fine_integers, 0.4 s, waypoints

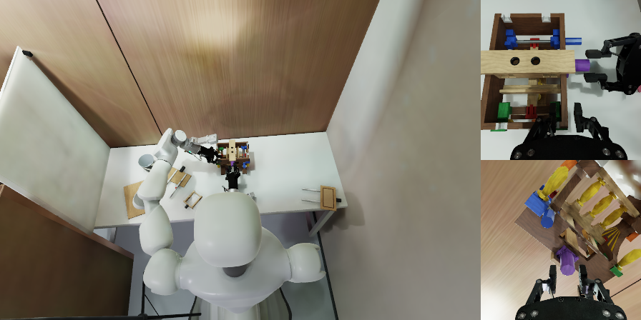R 528 -8 144, 100 -3 0, 2 71 -70, 30. L 579 62 162, -4 -71 -70, -100 5 0, 23. Camera -136 -29 1298, 52 -2 -85, -7 -100 -3
52836,-756,14359,-5862,14899,-6272,2950,57931,6208,16215,17106,-17906,7074,2264

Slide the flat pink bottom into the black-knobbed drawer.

51675,-768,14336,-5885,14881,-6308,2996,58092,7449,17423,17155,-17900,7079,2346
